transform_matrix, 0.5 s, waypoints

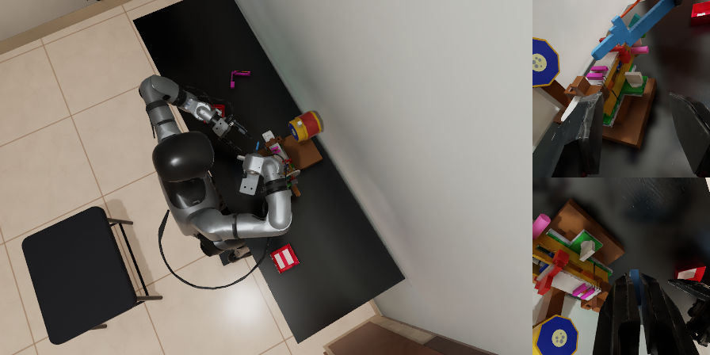R 198 9 192, 7 28 -96, -78 61 13, 6. L 209 108 161, 47 -83 -30, -86 -36 -35, 49. Camera 87 -322 1257, 12 25 -96, 90 -44 0
right matrix: -0.618 -0.783 0.066 0.198 -0.740 0.609 0.285 0.009 -0.263 0.127 -0.956 0.192; gripper: 0.006
left matrix: -0.179 -0.865 0.469 0.209 -0.420 -0.364 -0.831 0.108 0.890 -0.346 -0.298 0.161; gripper: 0.049

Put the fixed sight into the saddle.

right matrix: -0.761 -0.649 -0.026 0.208 -0.622 0.717 0.316 0.014 -0.186 0.257 -0.948 0.213; gripper: 0.000
left matrix: -0.143 -0.798 0.585 0.225 -0.397 -0.495 -0.773 0.118 0.907 -0.343 -0.246 0.149; gripper: 0.050
